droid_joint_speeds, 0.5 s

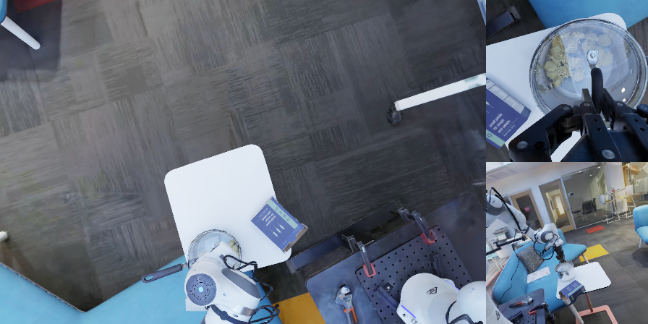R joints 75 44 -25 -105 29 142 61, 405 492 162, 0 -1 -100, 51 86 0, 13. Camera 555 303 1391, 5 -3 -100, -49 -87 0

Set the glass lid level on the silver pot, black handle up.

[0.00, 0.00, 0.00, 0.00, 0.00, 0.00, 0.00, 1.00]
